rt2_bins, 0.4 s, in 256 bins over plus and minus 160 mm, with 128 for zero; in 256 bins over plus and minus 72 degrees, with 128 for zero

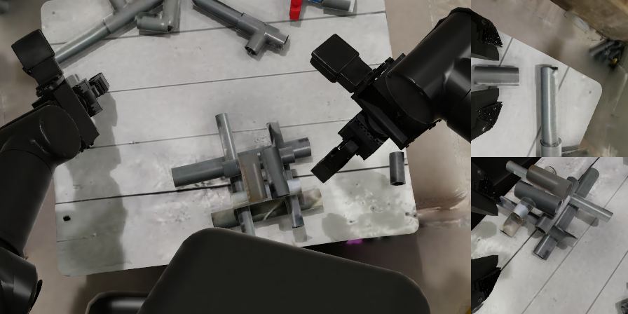R 335 -119 130, -16 27 -95, 68 -66 -30, 51. L 458 306 17, 38 14 -91, 51 -86 8, 37. Camera 119 29 1308, 18 0 -98, 2 -100 0

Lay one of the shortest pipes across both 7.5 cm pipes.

0 134 62 88 117 108 183 33 128 128 128 128 128 128 205
